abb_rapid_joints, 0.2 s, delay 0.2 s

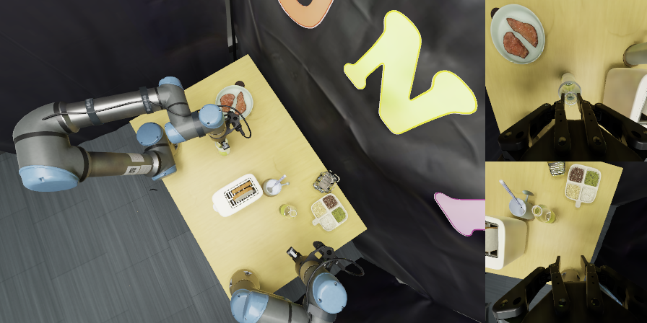R joints -48 -57 -119 -93 91 27, 281 -341 295, 0 1 -100, 26 -97 -1, 45. L joints -102 -64 -128 -77 90 -12, 263 230 209, 0 0 -100, 0 -100 0, 27. Camera 224 -31 1158, 8 13 -99, 86 -51 0
T_ROB_R: MoveAbsJ [-47.8,-57.1,-119.1,-93.1,90.7,26.5], vmax, fine, tool0;
T_ROB_R: g_MoveTo 45.3;
T_ROB_L: MoveAbsJ [-101.6,-64.2,-128.5,-77.2,90.2,-12.4], vmax, fine, tool0;
T_ROB_L: g_MoveTo 27.4;

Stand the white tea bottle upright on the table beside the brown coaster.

T_ROB_R: MoveAbsJ [-47.8,-57.1,-119.2,-93.1,90.7,26.5], vmax, fine, tool0;
T_ROB_R: g_MoveTo 44.7;
T_ROB_L: MoveAbsJ [-103.2,-65.2,-123.1,-81.6,90.2,-13.9], vmax, fine, tool0;
T_ROB_L: g_MoveTo 26.8;
